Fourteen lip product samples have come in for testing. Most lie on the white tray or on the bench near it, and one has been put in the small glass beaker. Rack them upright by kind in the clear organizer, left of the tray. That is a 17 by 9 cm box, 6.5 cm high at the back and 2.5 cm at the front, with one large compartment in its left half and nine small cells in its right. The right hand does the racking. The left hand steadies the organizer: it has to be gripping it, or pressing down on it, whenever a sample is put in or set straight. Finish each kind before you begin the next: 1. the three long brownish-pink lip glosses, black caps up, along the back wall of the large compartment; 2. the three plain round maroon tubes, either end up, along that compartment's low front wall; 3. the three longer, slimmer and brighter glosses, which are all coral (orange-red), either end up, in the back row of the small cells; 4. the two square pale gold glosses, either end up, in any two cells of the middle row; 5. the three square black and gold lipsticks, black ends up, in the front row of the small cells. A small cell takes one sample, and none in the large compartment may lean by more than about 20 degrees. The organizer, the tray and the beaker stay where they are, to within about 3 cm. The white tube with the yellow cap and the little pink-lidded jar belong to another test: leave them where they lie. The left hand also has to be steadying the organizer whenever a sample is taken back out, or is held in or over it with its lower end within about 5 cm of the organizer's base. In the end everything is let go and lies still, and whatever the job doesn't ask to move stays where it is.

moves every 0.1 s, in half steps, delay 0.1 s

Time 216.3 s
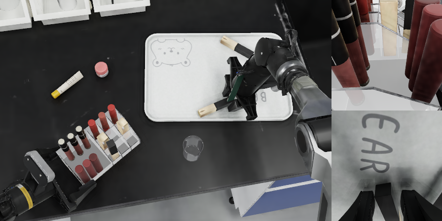C566 R538739367472596496525504403024 L449737324568541561567500425093

R493506483491502503500
R494506485493500503500
R496506487493500503500
R498504489
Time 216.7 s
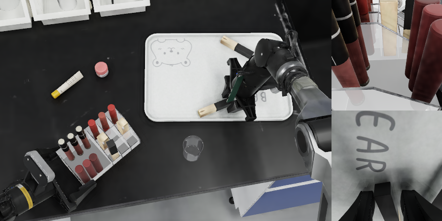C566 R538739366471596495524503403024 L449737324568541561567500425093

R499502492
R501502494
hold
hold
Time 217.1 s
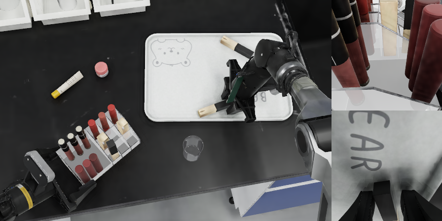C566 R537740365471595494524501403024 L449737324568541561567500425093

hold
hold
R502502500500492498500
R504502503500486498500
R503504505500482498500
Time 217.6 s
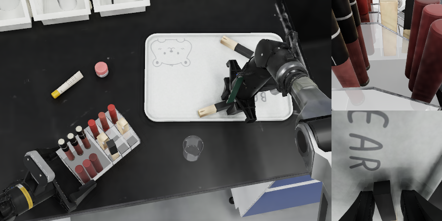C566 R537739365470595493526501403024 L449737324568541561567500425093

R505506507502480498500
R507512507500486498500
R509518506499490496500
R507514505499496496500
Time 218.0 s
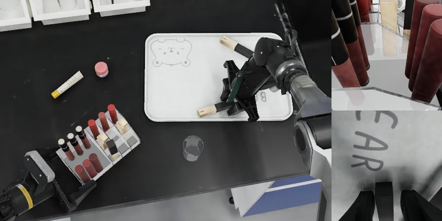C566 R537740365471595490534501406024 L449737324568541561567500425093

R505510505
R506510503
R506510503
R506510503501498496485
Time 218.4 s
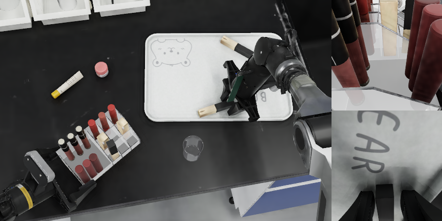C566 R538741365471595490535500406024 L449737324568541561567500425093

R506510503501498496485
R504510501498500498493
R502508500498500498494
R502508500500500498494
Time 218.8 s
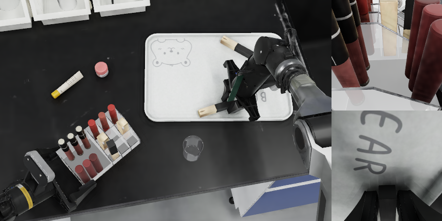C566 R538741365471595490535501406016 L449737324568541561567500425093

R502508500
R500488500504500501490
R498470502508502503490
R498472502506502503490
